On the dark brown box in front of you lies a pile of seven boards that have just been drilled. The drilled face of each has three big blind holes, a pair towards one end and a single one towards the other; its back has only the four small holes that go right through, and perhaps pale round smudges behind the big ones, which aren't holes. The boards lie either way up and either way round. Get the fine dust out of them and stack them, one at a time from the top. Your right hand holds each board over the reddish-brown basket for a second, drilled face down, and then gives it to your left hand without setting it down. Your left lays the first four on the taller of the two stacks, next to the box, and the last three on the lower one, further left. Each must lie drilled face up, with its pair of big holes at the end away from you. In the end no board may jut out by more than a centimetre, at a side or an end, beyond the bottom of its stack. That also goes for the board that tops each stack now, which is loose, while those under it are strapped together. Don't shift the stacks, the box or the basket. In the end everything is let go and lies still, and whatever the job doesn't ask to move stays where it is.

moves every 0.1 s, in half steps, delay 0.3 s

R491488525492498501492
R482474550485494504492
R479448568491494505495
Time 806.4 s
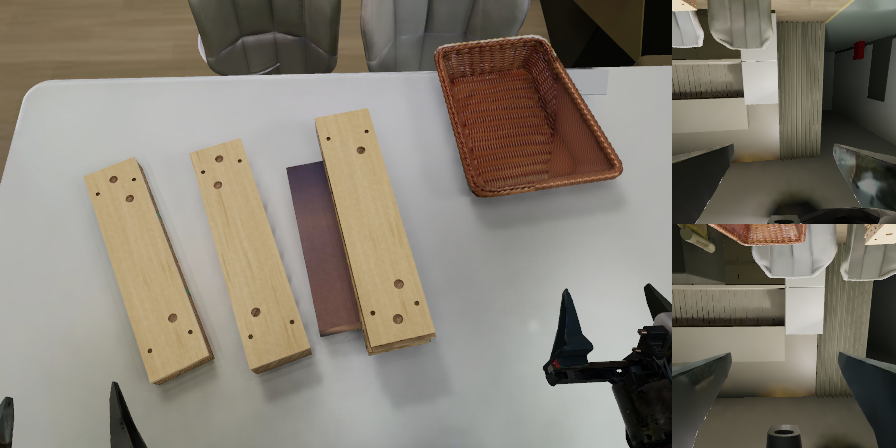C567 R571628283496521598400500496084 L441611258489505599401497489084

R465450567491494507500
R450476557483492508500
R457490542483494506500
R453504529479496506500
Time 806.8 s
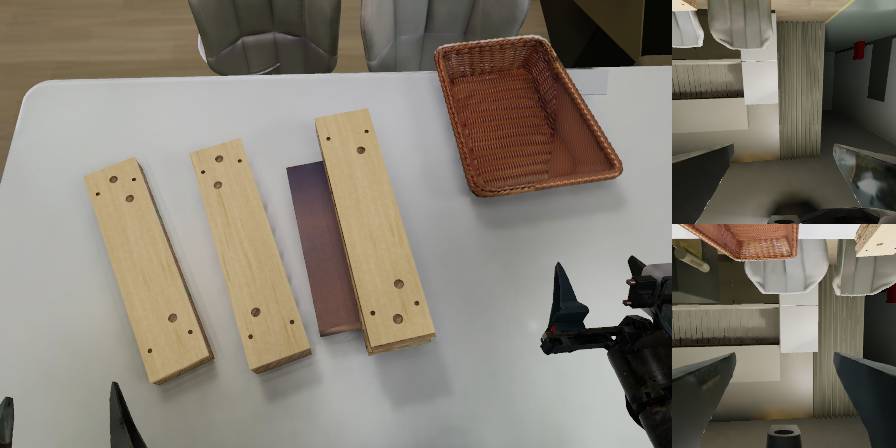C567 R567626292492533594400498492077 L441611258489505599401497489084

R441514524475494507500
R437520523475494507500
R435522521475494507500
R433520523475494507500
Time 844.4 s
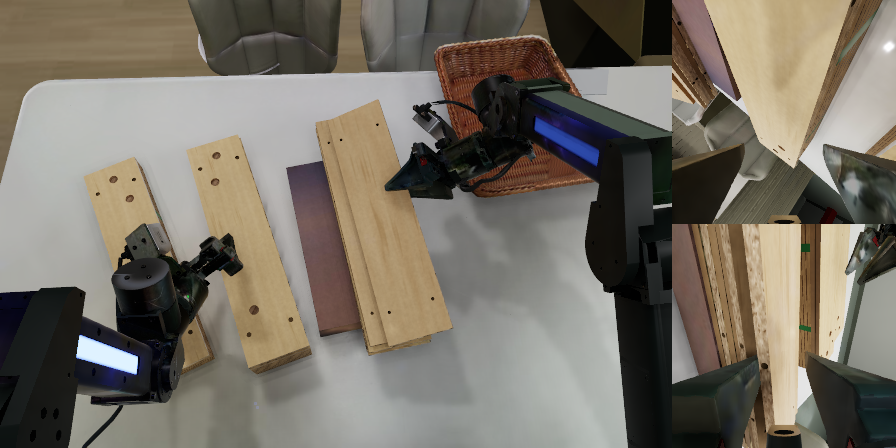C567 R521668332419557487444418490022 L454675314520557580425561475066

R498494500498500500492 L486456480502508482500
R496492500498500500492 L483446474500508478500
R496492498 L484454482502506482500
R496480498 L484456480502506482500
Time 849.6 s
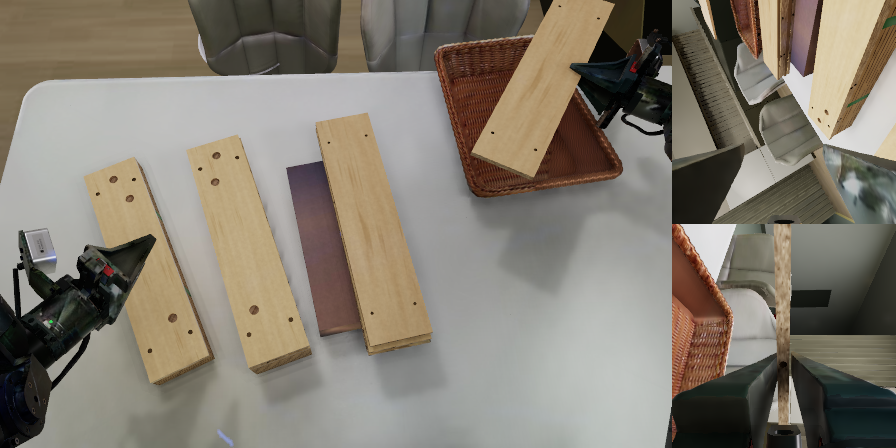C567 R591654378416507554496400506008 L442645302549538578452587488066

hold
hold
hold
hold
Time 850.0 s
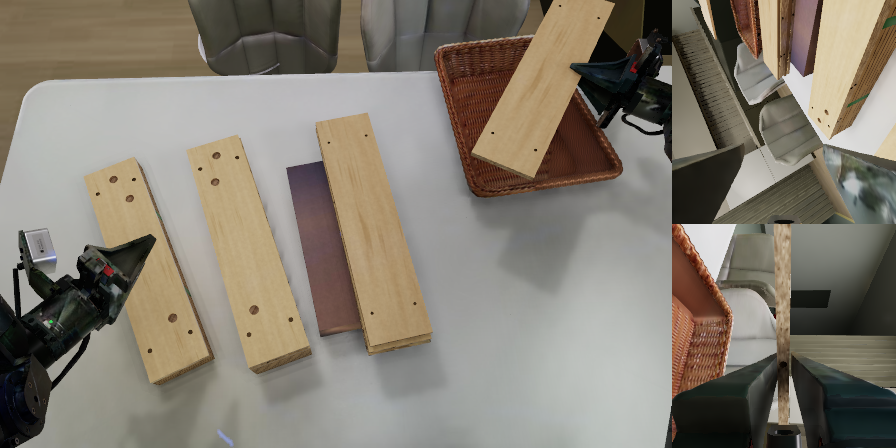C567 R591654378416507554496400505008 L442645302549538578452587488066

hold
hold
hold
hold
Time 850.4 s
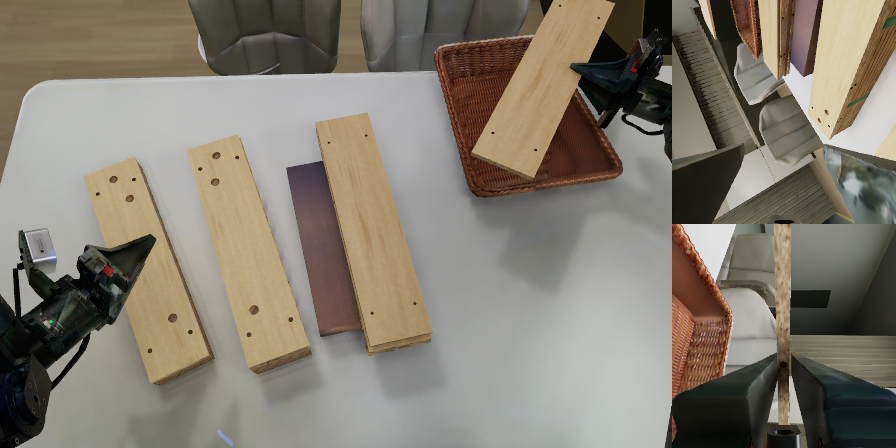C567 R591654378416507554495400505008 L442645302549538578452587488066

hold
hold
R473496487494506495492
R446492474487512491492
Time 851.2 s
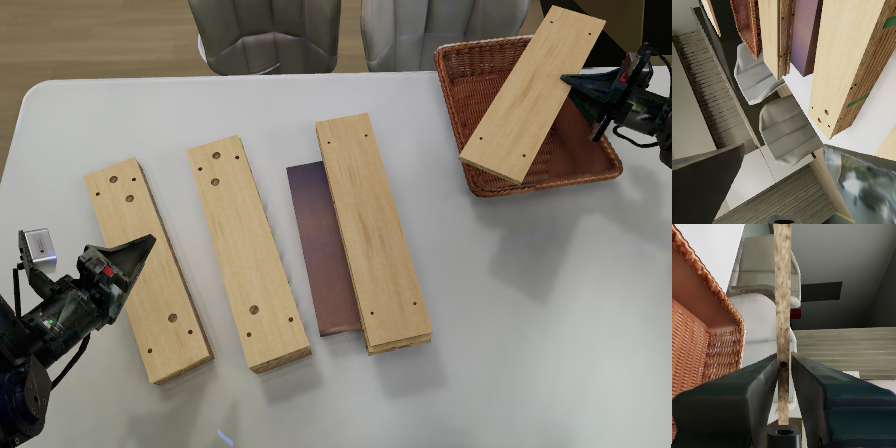C567 R586655373419513557495401514008 L442645302549538578452587488066

R441484473488520485492
R453480485495512487492
R449482484495510487492
R448486476489516487492
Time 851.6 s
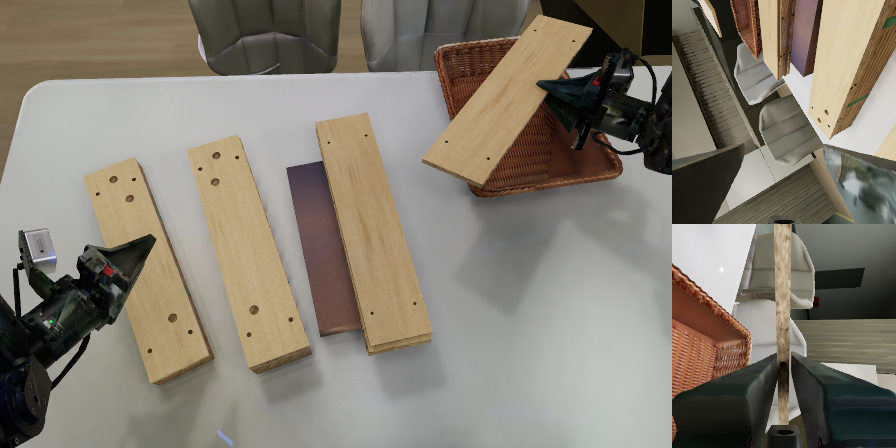C567 R575653369425523562488403522008 L442645302549538578452587488066

R442482474486520484492
R455482485493512489492
R454484483493512489492
R450490475487518489492
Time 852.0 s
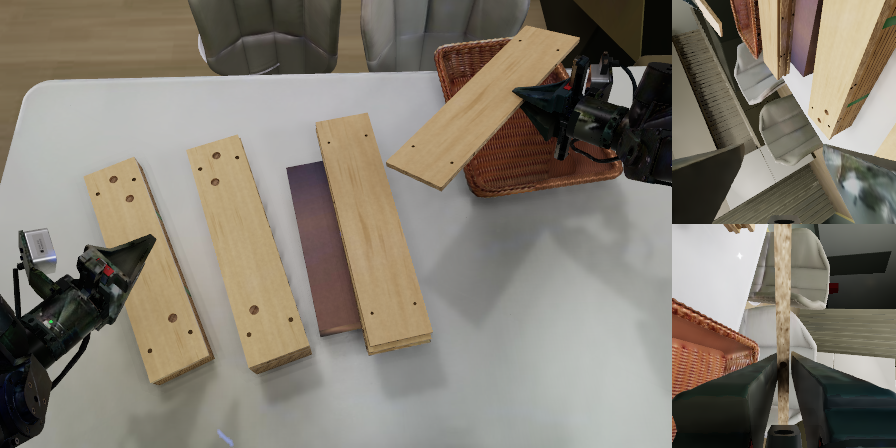C567 R565651364432533565482406529008 L442645302549538578452587488066

R447484472486522484492
R452482481493512489492
R456486479491512489492
R452490475487518487492
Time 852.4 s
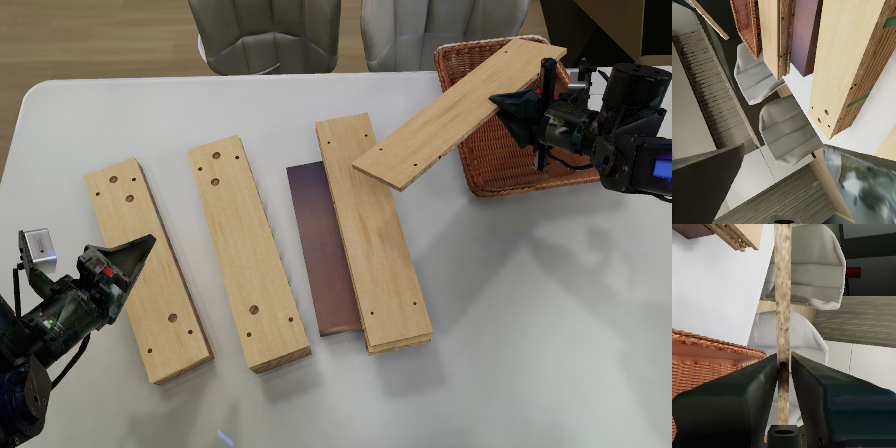C567 R555649359439543567478410538008 L442645302549538578452587488066

R447484472486522484492
R454484479491514491492
R460488478491514491492
R459490473487520487492
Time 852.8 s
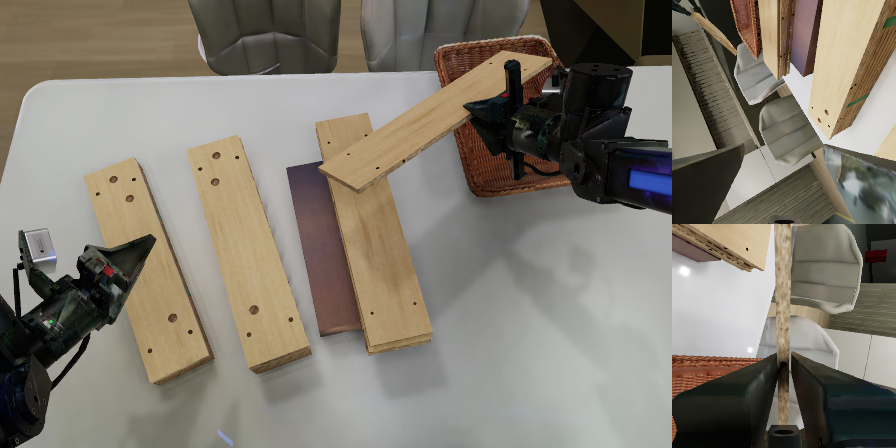C567 R545647354448552567474415546008 L442645302549538578452587488066

R449486470486524482492
R454486477491514489492
R462488478491514489492
R460484478489520487492
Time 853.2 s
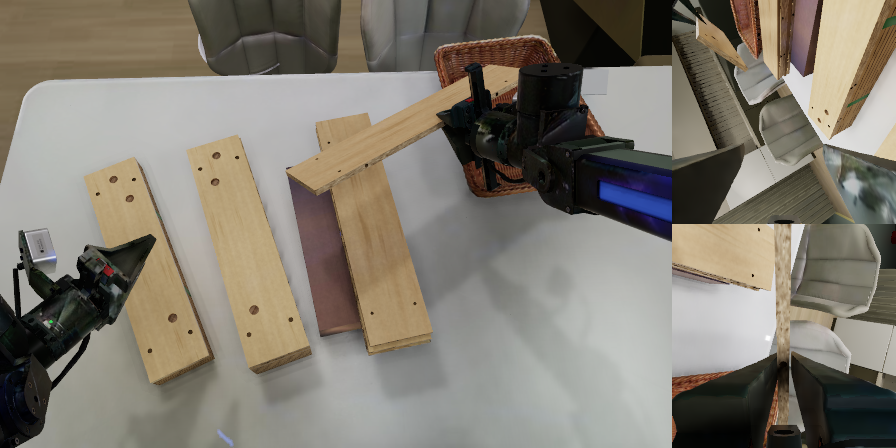C567 R534645349457561567473421555008 L442645302549538578452587488066

R454480475490524485492
R456482477493514489492
R474486481493514489492
R483488488495516489492
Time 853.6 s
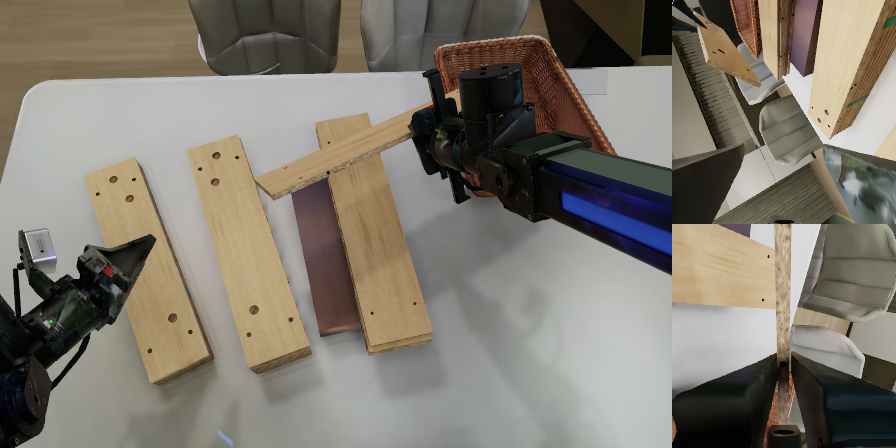C567 R524644344466569564472427563008 L442645302549538578452587488066

R487486491495518489492
R481488488497512492492
R489494491497510492492
R499496494497510490492
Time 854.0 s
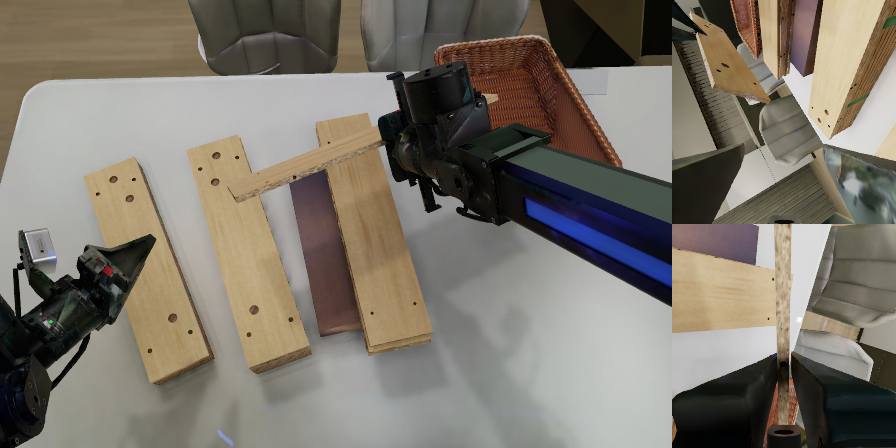C567 R515642340473574562472433568008 L442645302549538578452587488066

R500496496499510490492
R498494496499510492492
R496496496499510492492
R497496494499508492492
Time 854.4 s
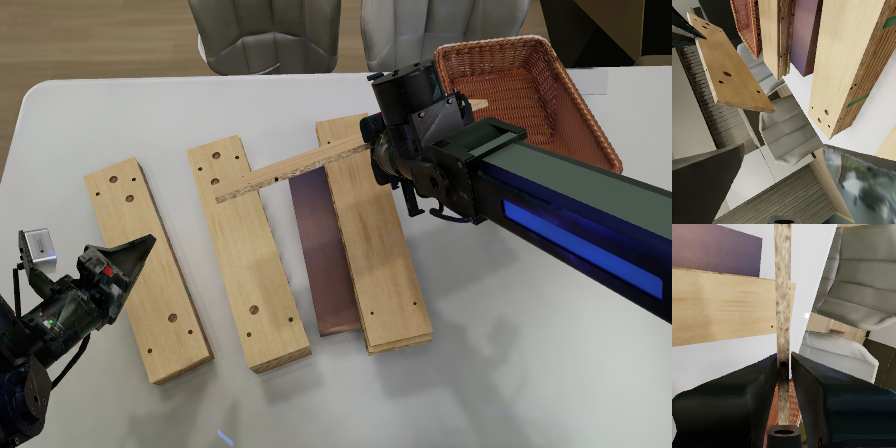C567 R512641338476576560472435571008 L442645302549538578452587488066

R502496496501508492492
R508496501503506494492
R512496503503506494492
R514496503503506494492
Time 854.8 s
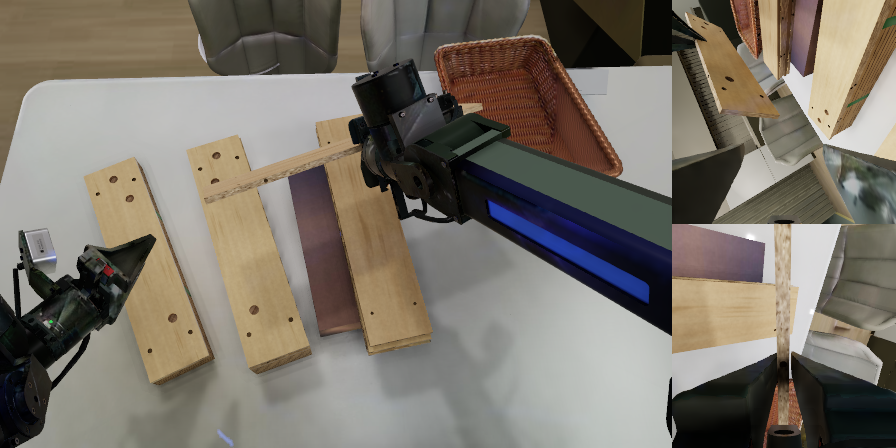C567 R509641336478578559473437573008 L442645302549538578452587488066

R514496503503506494492
R512496505503506494492
R510496503502504496492
R506496503
hold
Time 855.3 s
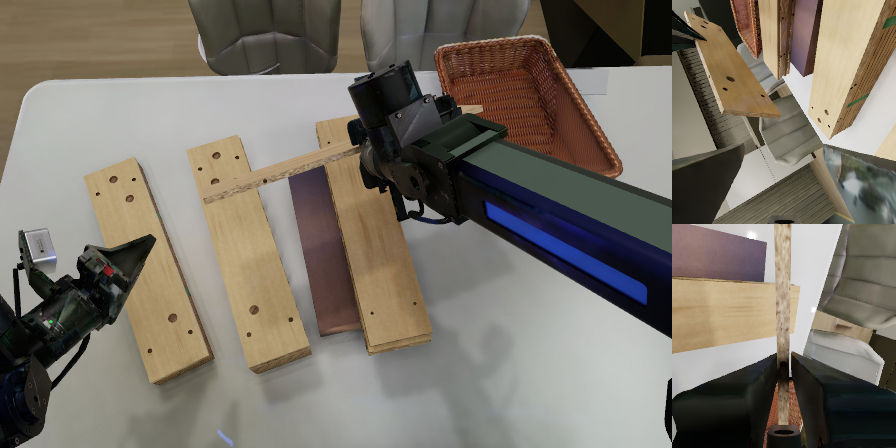C567 R510641336480578559473438573008 L442645302549538578452587488066

hold
hold
hold
hold
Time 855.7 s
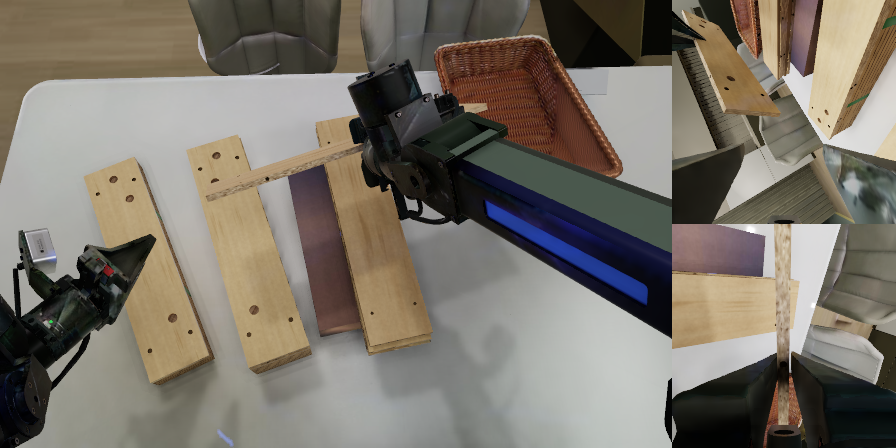C567 R510641337482578560473437573008 L442645302549538578452587488066

L526486503503504506468
L551470508507506513468
L553468508507506513480
L551472508504506515500
L553472508504504517500
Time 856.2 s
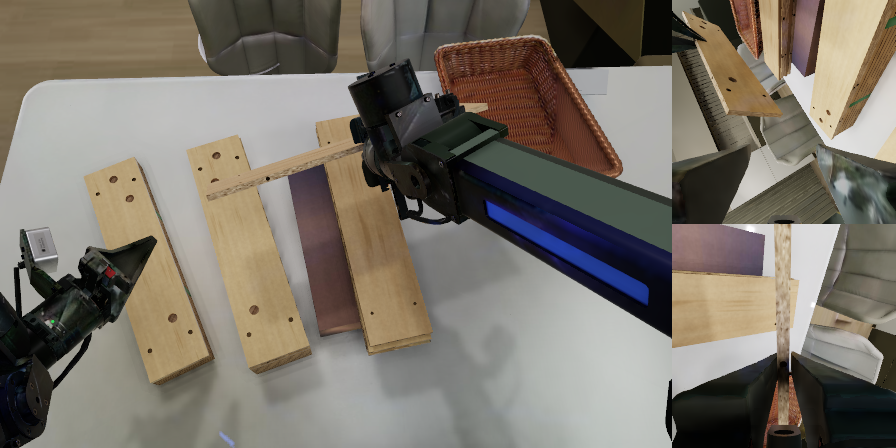C567 R511641337482578560473437573008 L445643302549538578450586490047

L549474507504506515500
L555470508506506517500
L565464511506506519500
L547470509527526551500
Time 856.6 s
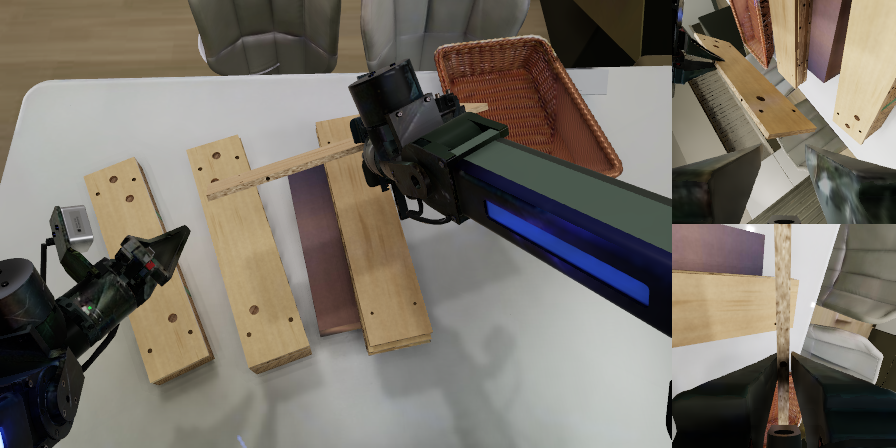C567 R511641337482578560473437573008 L456636304551538577442581498035

L513490505544542579500
L492506503554552598500
L496504502557560603500
L496500504559562601500
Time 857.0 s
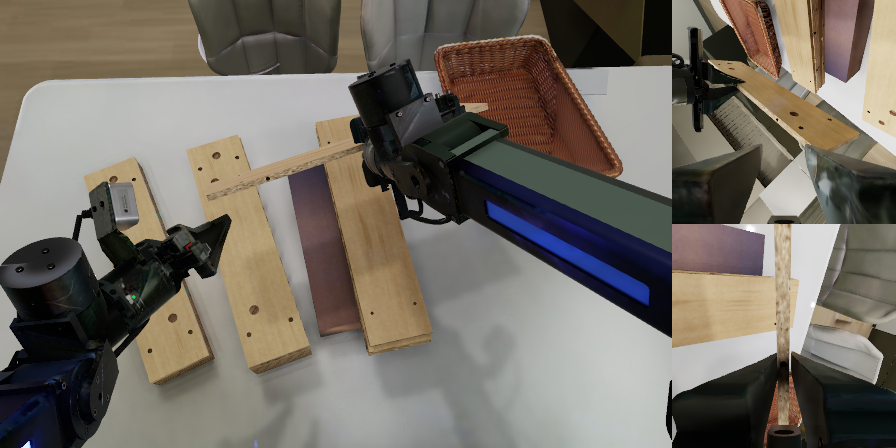C567 R511641337482578560473437573008 L467631305552542575423561519035

L496500502558564601500
L498500502558566599500
L498500500558570597500
L522504518541550569500
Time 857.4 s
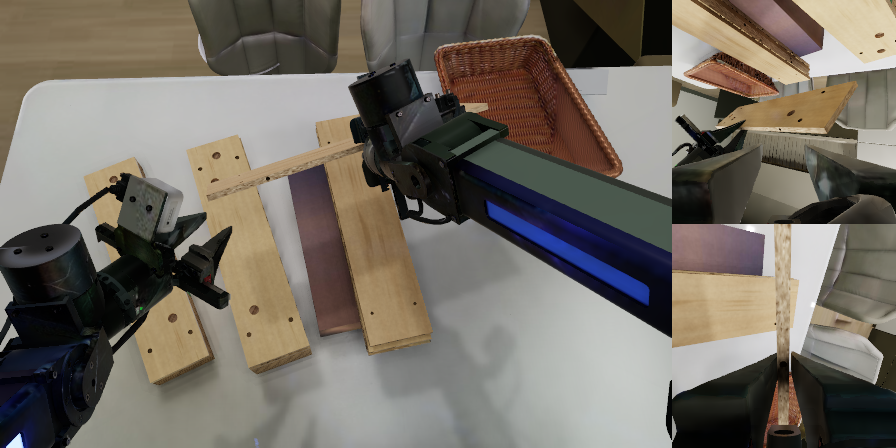C567 R511641337482578560473437573008 L466632305552547571418504557035

L546506535524530541500
L543504533510514519500
L542502537507510513500
L548502543507508513500
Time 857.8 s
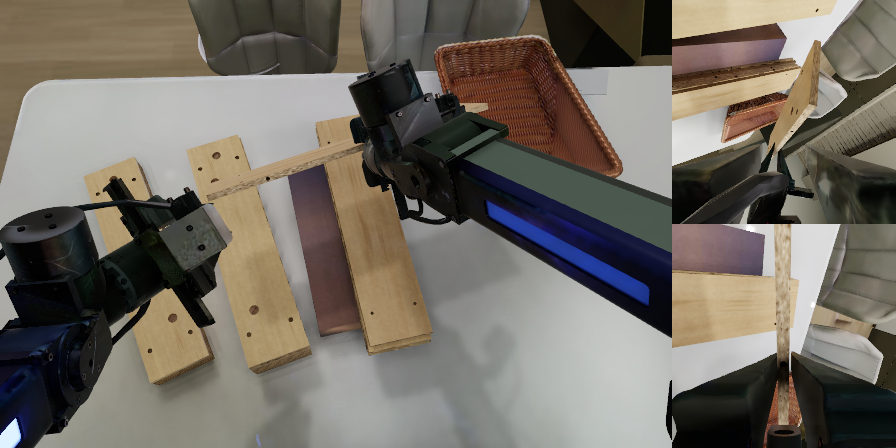C567 R511641337482578560473437573008 L468632307552552567455450574035

L541504533505508511500
L543504533505508513500
L546506543506508515500
L543506533505508511500
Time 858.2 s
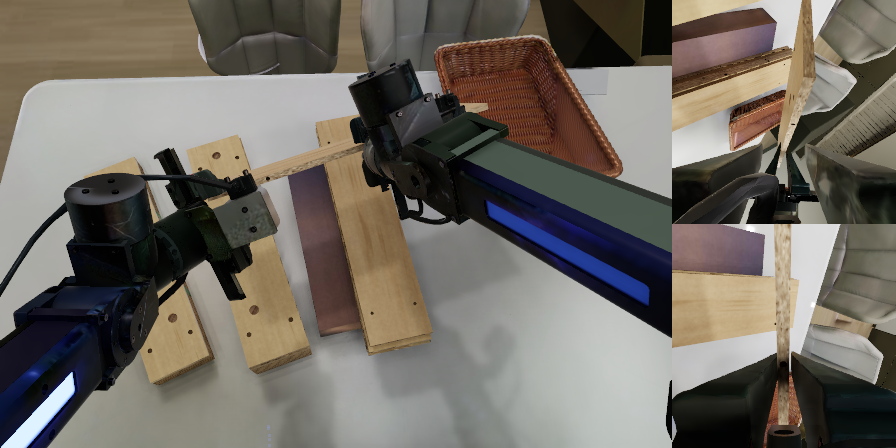C567 R511641337482578560473437573008 L478632314553553566467441574035

L531518530
L521526532
L522528535
L516514522
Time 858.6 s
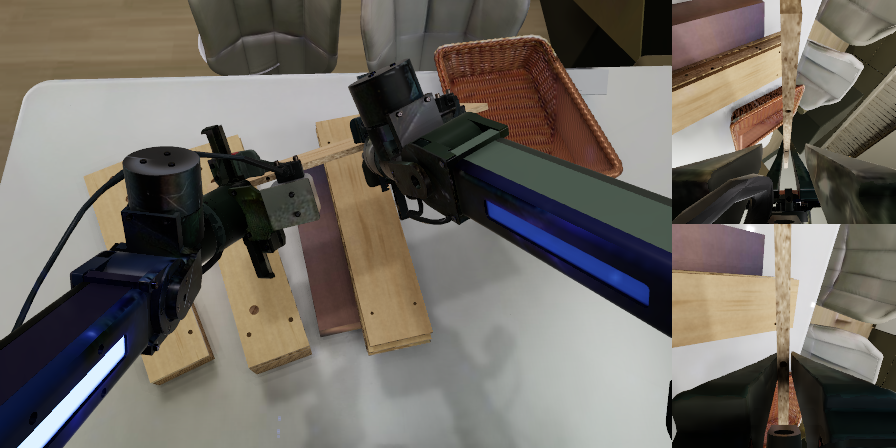C567 R511641337482578560473437573008 L486633321553554565476436573035

L512510519
L512510519
L512514519
L510510515
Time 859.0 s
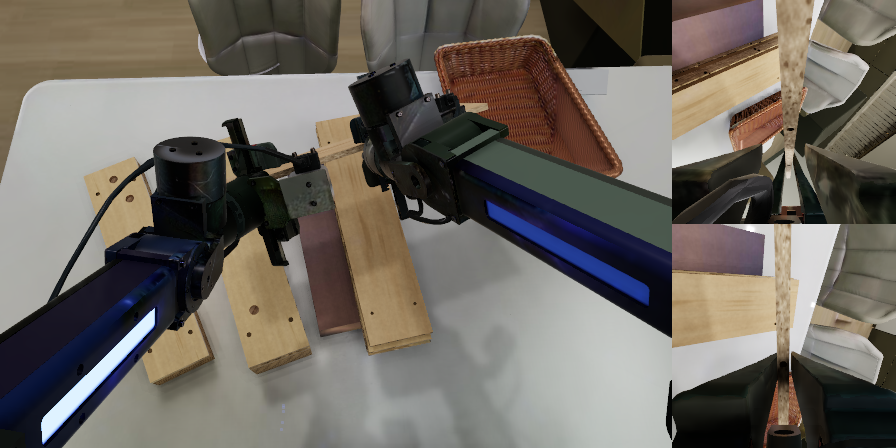C567 R511641337482578560473437573008 L490638325553555565478436573035

L508508515
L509508513
L509510513
L509508513
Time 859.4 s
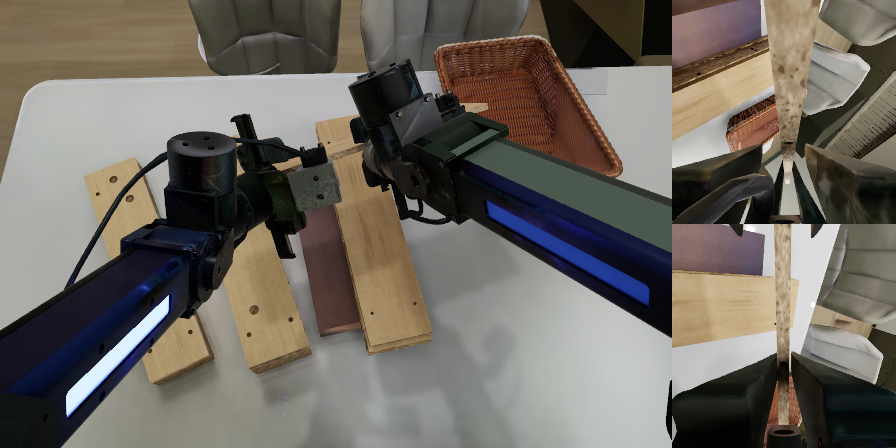C567 R511641337482578560473437573008 L491640328553555565477436573035

L507504511
L503502506
L500502504
hold
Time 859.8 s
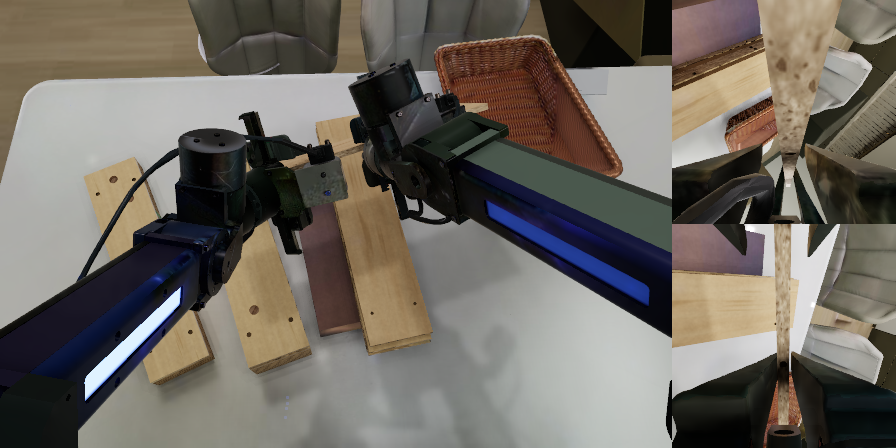C567 R511641337482578560473437573008 L493641330553555565477436573035

hold
hold
hold
hold
hold
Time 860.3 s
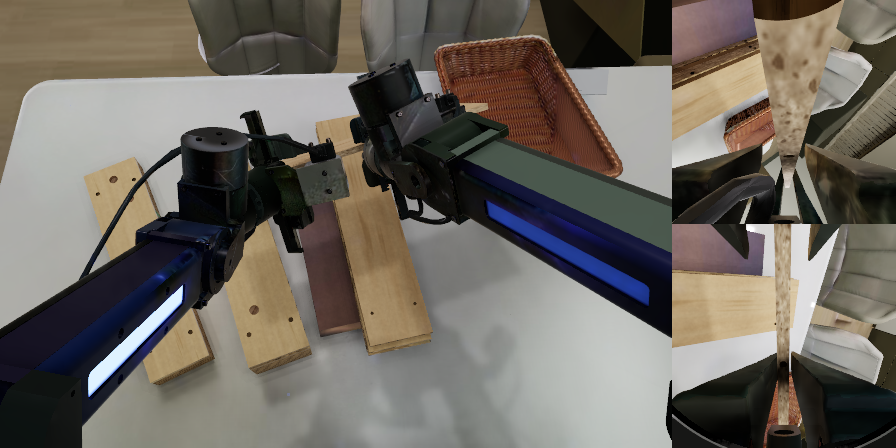C567 R511641337482578560473437573008 L493641330553555565477436573035

hold
L500500500498500500465
L500500500498500500465
L500500500500500500478
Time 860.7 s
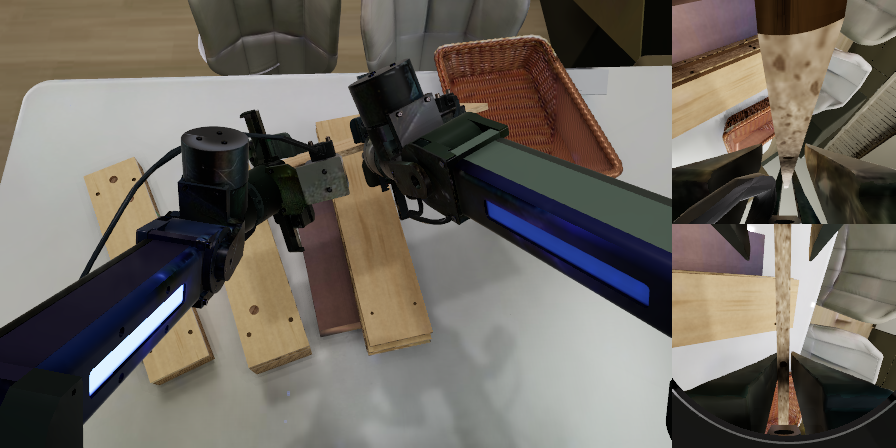C567 R511641337482578560473437573008 L493641330553555565476436573035

L500502498500500502493
L500502498500500502492
L500502498500500502492
hold
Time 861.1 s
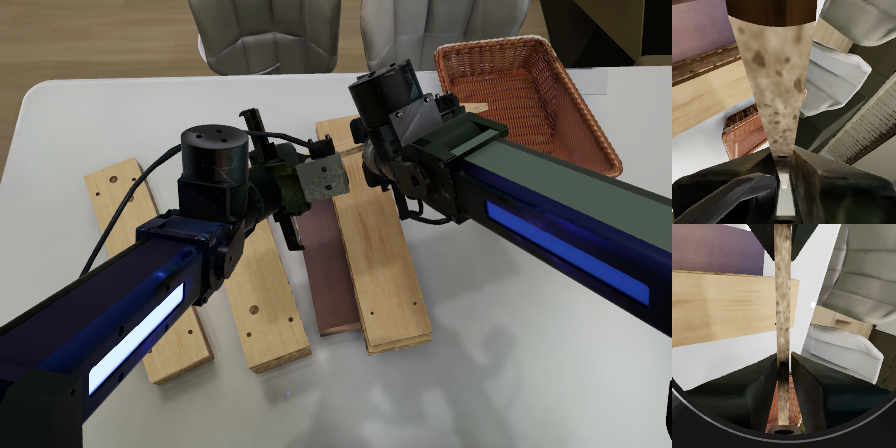C567 R511641337482578560473437573008 L493641331552555565476437573009

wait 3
R500500500500500500540
R500500500500500500540
R500502498500500498540
R502508496498500498540 L506488505504502496493
R503510494496500498526 L507484507507502495493
R501510494496498498512 L505486507504502496493
R501508494 L506490503
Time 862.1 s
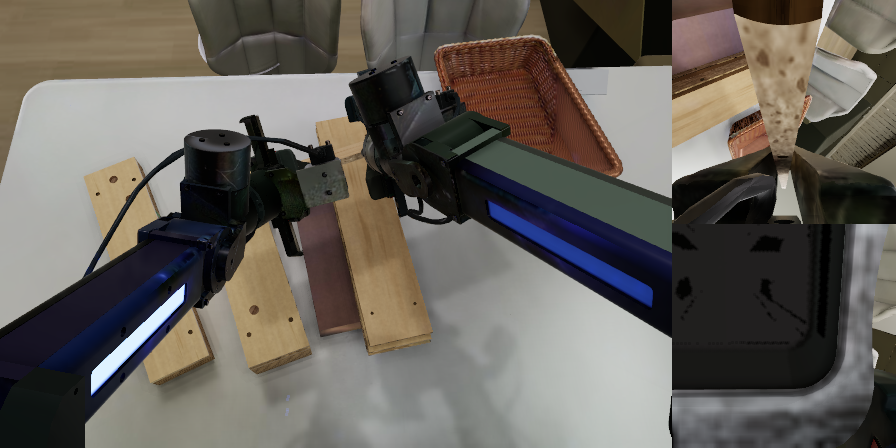C567 R510639338482577562474436572057 L492644329550558564477438575008

R498506496 L504494502
R498506496 L502494502
R501492488 L502494502
R504480478
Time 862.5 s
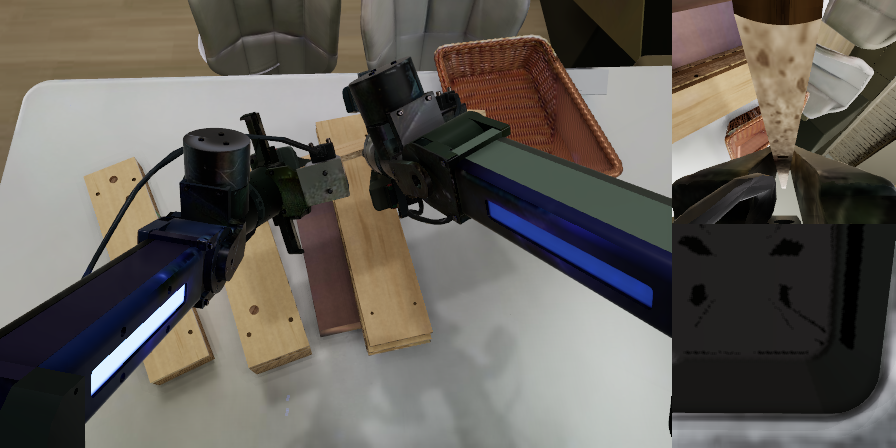C567 R511640337482577561474436573075 L493642330551556565476437574008

R508456463 L486508500
R511440457 L470520497
R510456467 L470520499
R527464473492496503500 L467516484498494496493
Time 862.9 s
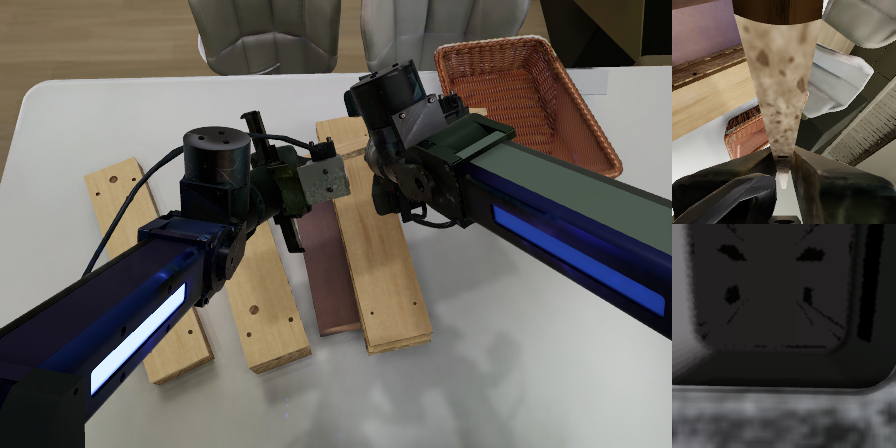C567 R511638334482578560473437573075 L493642330552556564476437574008

R545464471481490508500 L467504468495492491493
R550454467477486512500 L464496464493490487493
R530468479489456491500 L456486459496486485493
R506490485501424470500 L451484450494486485493
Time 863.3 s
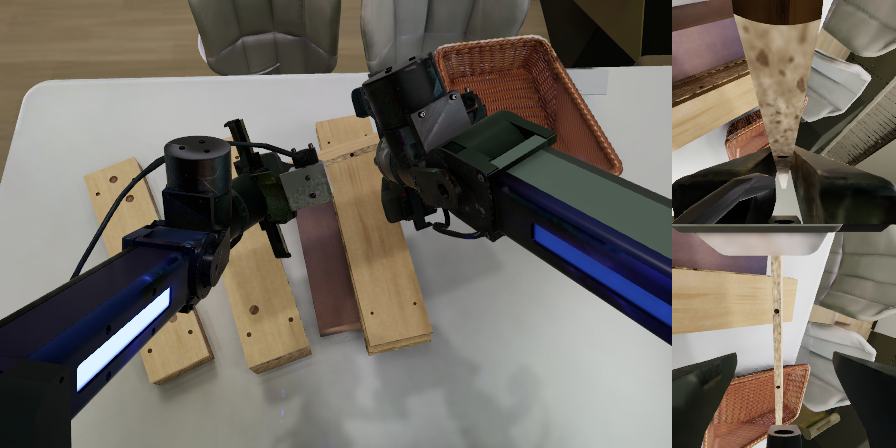C567 R515628327478580556472440575075 L487645327552556565473439575008

R495500489508424467500 L461488456493488487493
R499502494514410463500 L478492478480466460493
R498498498518394460500 L493500491463442430493
R480522498504416478500 L498500500459434417493
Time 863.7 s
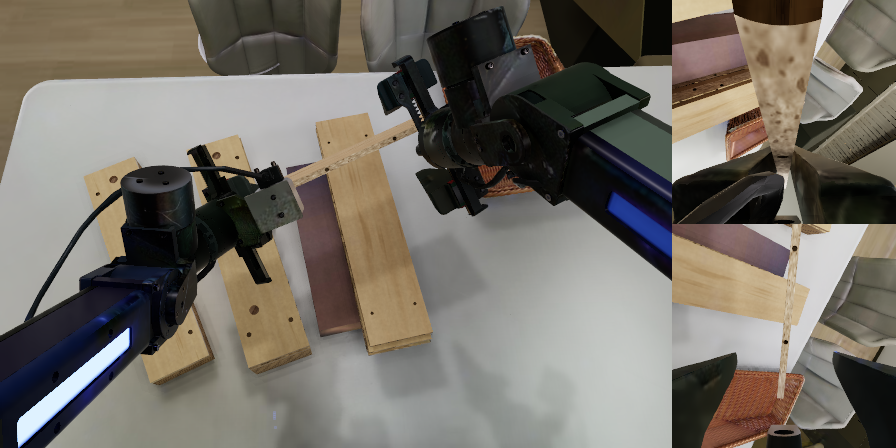C567 R520624325471584546449446567075 L480642320551554567463444574008

R460548494488450499500 L496498504460436421493
R459556492479474510500 L494498503469446434493
R456552493476482514500 L494502501469448434493
R452550495476482516500 L494502503469446430493
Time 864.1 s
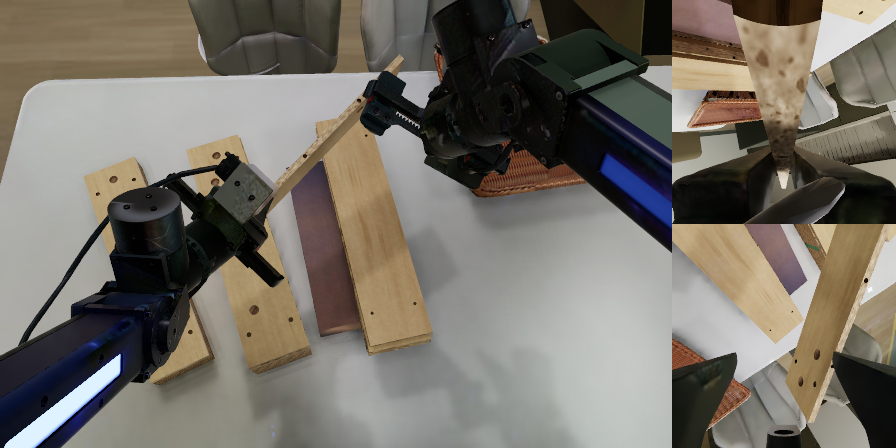C567 R518627326465588533415455528075 L479641318549549572426481564008

R456548493478484514500 L494502503473452435493
R456550493487480509500 L492500503473452433493
R450552497497476506500 L492500503472450427493
R454548497502476504500 L491500505475454433493
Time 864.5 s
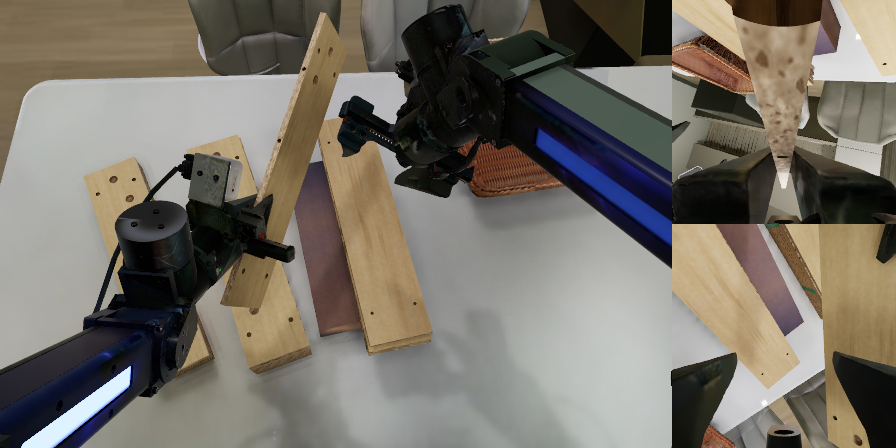C567 R510638325456589515415454525075 L479641318546544577411527537008

R454548499508478503500 L477522491485466454493
R453548503512478503500 L462546480493476473493
R453550503512478501500 L456554475496484485493
R460552502512478501500 L454552477499486488493
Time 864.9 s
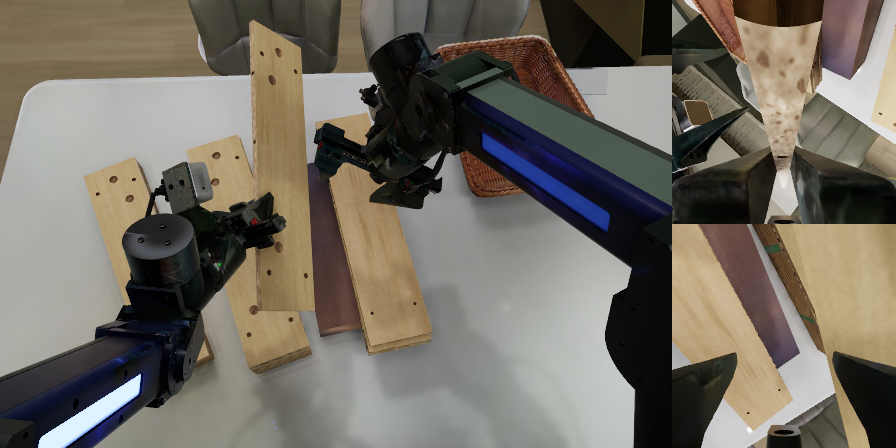C567 R503649323453588506413453516075 L479642317542540582425566506008

R463550504514480502500 L458546477502488486493
R465544506514482502500 L460546476502488486493
R474544503514478500500 L460548476500486486493
R481540504514478500500 L464546478502488486493
